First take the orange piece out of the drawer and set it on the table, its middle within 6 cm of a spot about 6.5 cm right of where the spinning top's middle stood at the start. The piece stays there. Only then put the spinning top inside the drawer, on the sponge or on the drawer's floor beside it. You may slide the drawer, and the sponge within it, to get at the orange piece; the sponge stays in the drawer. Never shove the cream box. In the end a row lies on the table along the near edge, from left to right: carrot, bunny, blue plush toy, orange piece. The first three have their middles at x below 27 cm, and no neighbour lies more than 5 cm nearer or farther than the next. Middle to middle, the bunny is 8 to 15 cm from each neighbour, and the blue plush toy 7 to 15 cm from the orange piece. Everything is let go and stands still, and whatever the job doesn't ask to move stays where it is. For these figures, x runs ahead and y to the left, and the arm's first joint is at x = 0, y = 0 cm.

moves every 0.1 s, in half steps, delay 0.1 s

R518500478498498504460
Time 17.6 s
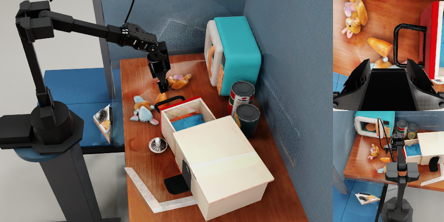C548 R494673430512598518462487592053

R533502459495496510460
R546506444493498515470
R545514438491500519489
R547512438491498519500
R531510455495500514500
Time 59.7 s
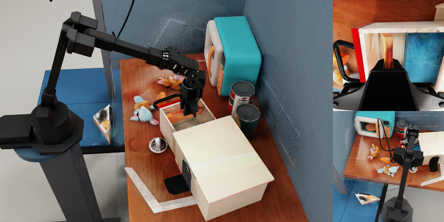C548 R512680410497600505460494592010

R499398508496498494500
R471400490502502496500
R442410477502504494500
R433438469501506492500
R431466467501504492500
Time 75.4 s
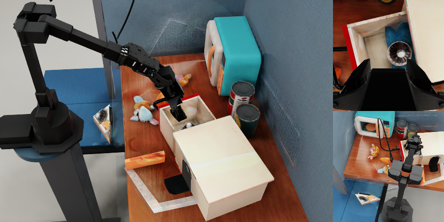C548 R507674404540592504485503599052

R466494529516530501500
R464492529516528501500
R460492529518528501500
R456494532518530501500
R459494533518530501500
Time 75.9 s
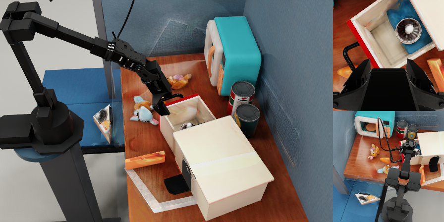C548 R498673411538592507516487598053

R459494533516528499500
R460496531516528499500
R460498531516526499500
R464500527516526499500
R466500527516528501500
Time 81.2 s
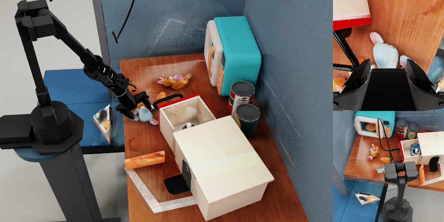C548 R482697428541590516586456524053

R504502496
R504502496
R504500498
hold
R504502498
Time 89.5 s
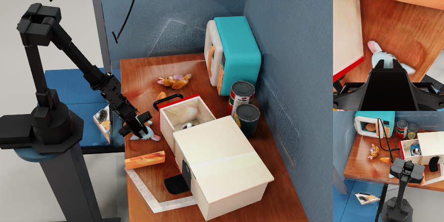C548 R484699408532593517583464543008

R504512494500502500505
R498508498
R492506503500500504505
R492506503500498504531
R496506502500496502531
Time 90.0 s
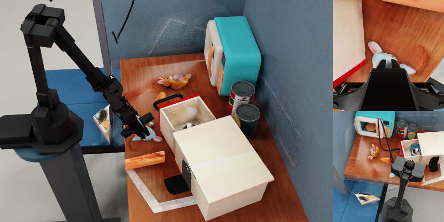C548 R485699408534593518582462542009

R496504502500498502520
hold
hold
hold
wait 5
R500474500498496502518
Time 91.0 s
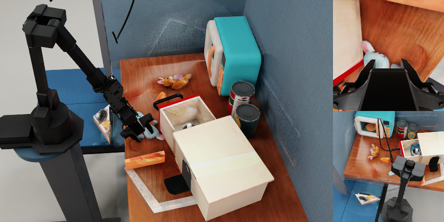C548 R485700408532593518582463543034

R500448500496492502518
R499430518490480501511
R503426538486472501500
R497448562484464503500
R492470575484462503500
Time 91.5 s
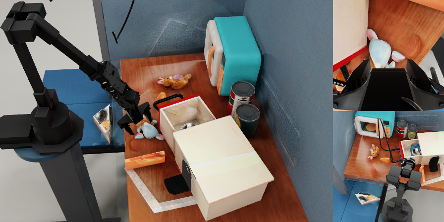C548 R481691411522597513579475556052

R489486583486464505500
R493490585488466505500
R494494571490472505500
R502498570491474507500
R508500574487472509500
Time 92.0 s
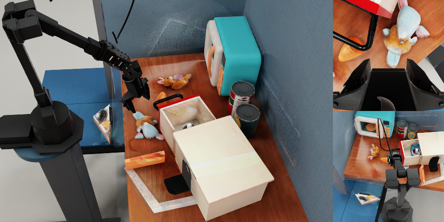C548 R480687427516599507564485576053

R509500565489474509500
R515504563489474509500
R525502566487470509500
R520502551491478507500
R524502550491478507500
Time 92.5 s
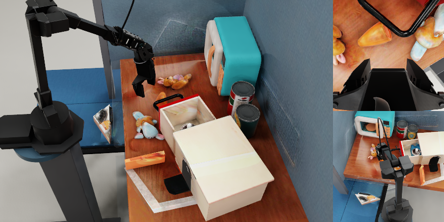C548 R484687442508600499548497588053

R534502555487474509500
R532502552491478507500
R532506552489474509500
R534502551485470509500
R527504542490478505500
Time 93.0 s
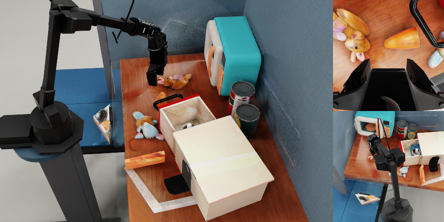C548 R492687453502599490530509595053

R519508535492484505500
R518504531492486507500
R520504530494486504500
R516504525494488502500
R507504515496492502500
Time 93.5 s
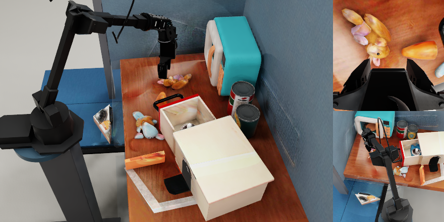C548 R497688460499599483517517597053

R503508512496492502500
R501510510496492502500
R501512512496492502500
R501512512496492502500
R503510512496492502500
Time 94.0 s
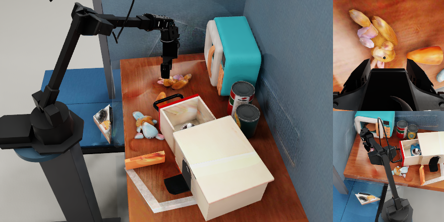C548 R499690462499598480511520597053

R500506506498496502500
R500500500502500500500
hold
R500496502
R500494500
R500494502
R500494502
R500496502
R500496502
R500494502
R500494502
R500496500
R500494502
R500494502
R500496502
R500496502
R500494502
R500494502
R500496500
R500494502
R500494502
R500494502
R500496502
R500496502
R500496500
R500494502
R500494502
R500510498
R498526496
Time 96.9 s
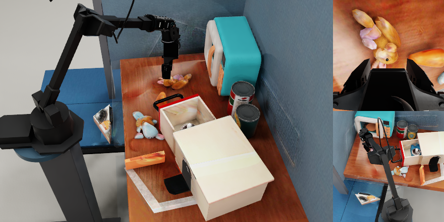C548 R499692463498598479509521597053

R494538494
R495540492
R496530494
R497524492
R501520490498502500500
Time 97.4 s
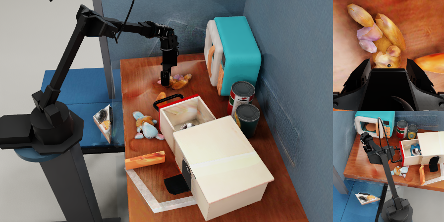C548 R498699462498598480508520598053

R501520490
R501520492
R501514492
R500504496
R498494504502500500500
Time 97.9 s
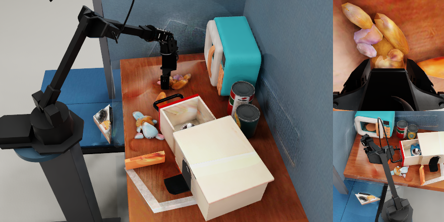C548 R498702462498598479507521598053

R500494504502500500495
R500496504502500498495
R500496504502500498490
R500496502500500500490
R502496502500500500490
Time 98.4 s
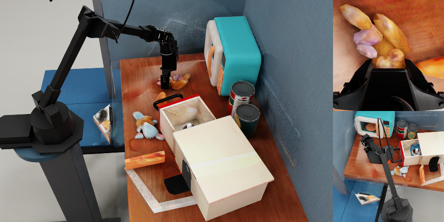C548 R498702462498598479507521597043

R502496502502500500490
R500498500502500500490
R500498500500502500490
R500496502500502500495
R500498502502500500495
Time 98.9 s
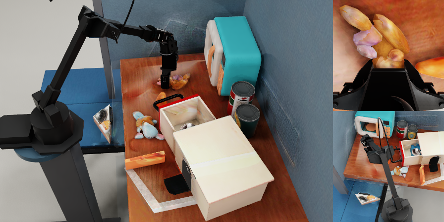C548 R498702462498598479507521597038

R500498502502500500495
R500498502500500500505
R500496502
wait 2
R500476500
R500450500
R481430493502494498500
R465410493504490496500
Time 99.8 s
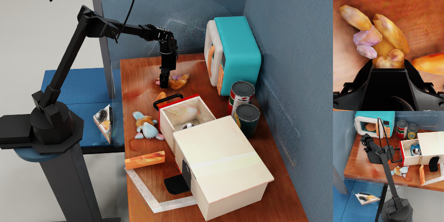C548 R497699461497597478507523597038

R445432486504490498500
R432464483504490498500
R424482482502488500500
R428484480502488498500
R430486479504488498500
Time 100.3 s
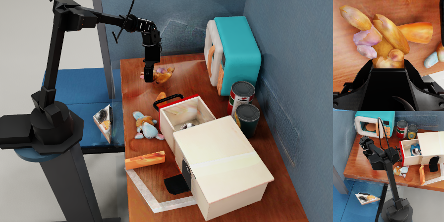C548 R483689455498597477500523597038

R430488477504488498500
R447502462504490496500
R462514451502490496500
R478514456500494498500
R490524477502496500500
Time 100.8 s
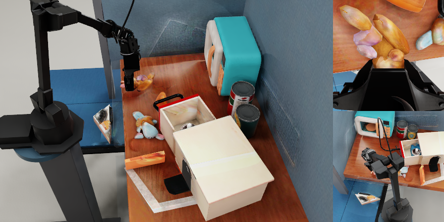C548 R469692446500597477491523597038

R500532494504496498500
R502534496
R500532494498498500500
R501528492
R502522494
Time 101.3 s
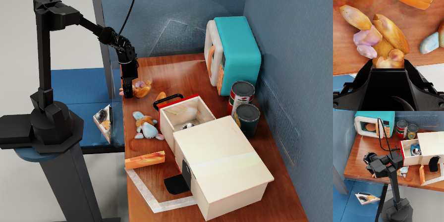C548 R468698445503598480487520597038

R499520492
R499518492
R501516492498502502500
R500506498
R502498506502500500500
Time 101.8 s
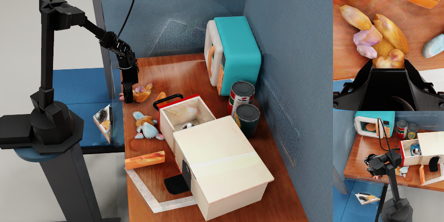C548 R468702444502598479486521597038

R502496506502500498514
R500498502500500500509
hold
hold
hold
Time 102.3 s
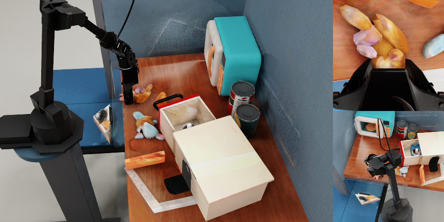C548 R468702443502598479486521597048

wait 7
R500480502502496500500
R498460500500490500500
R500454500502476502500
R502454504506466502500
R504460502506464504500
R508462501506462504500
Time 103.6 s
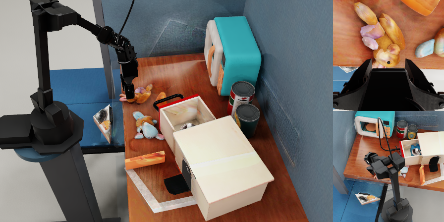C548 R468695443504598480468520592048

R516468499504464504500
R526472496504464504500
R528480494504464504500
R526486494506466504500
R525490492504466506500
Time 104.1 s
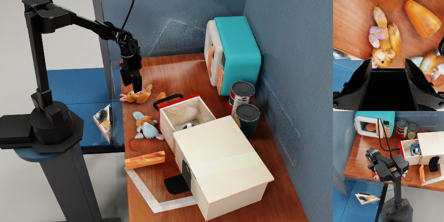C548 R473689442507599484435516574048

R527490492504466504500
R531492491504466504500
R531496491504466506500
R535498491504466506500
R535500489504466506500
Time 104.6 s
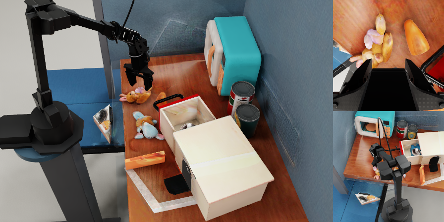C548 R480686440508599490413512548048

R533506489502466506500
R533506489502466506500
R529506490502466506500
R527506490502466506500
R523506490503466508500
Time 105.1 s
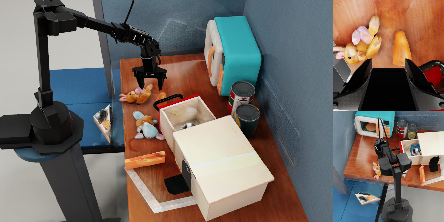C548 R489686438508600495401508514048

R521506490503466508500
R521512490502472506500
R521516490502480506500
R519516492500486506500
R515514493500490504500
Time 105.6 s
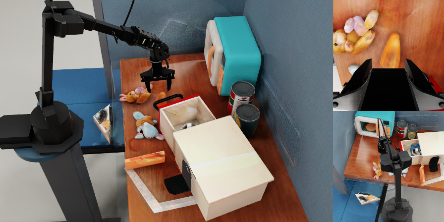C548 R495687437505600498401505487048

R508510493500494504500
R506512496502494504500
R506516496502492502500
R506516496502494502500
R498508496
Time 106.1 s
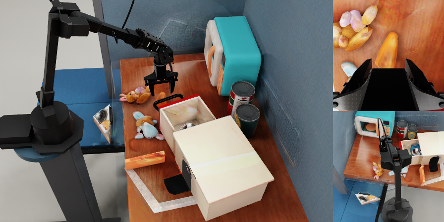C548 R497690436503600498402503479048

R494504496498500502500
R494502498
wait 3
R498518498
R500534498
R500546496
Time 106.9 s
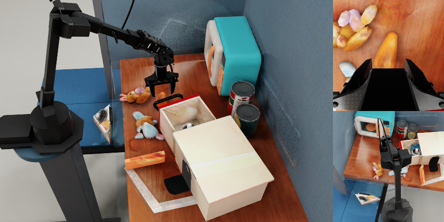C548 R498691436504600499402504478048

R496548496
R496540496
R494534496
R494528496
R494524496498500504500
